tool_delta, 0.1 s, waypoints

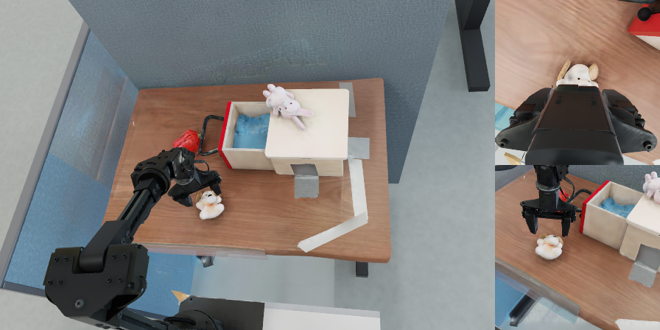R -249 702 296, -1 100 -2, 94 2 34, 51. Camera 767, -20 88 44, 98 22 0

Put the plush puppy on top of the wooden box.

R502503516500501500500
